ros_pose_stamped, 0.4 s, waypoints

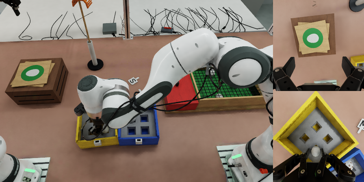R 180 142 71, -1 -2 -100, 76 -65 0, 51. L 547 508 470, 1 2 -100, -12 -99 -2, 88. Camera -195 7 869, 60 -4 -80, -7 -100 0
right_pose: {position: {x: 0.1804, y: 0.1417, z: 0.0711}, orientation: {x: 0.909, y: 0.417, z: -0.008, w: 0.005}}
right_gripper: {position: 0.0510}
left_pose: {position: {x: 0.5470, y: 0.5076, z: 0.4699}, orientation: {x: -0.998, y: 0.059, z: -0.005, w: 0.012}}
left_gripper: {position: 0.0878}

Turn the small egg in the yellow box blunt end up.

right_pose: {position: {x: 0.1810, y: 0.1415, z: 0.0653}, orientation: {x: 0.913, y: 0.407, z: 0.000, w: 0.002}}
right_gripper: {position: 0.0517}
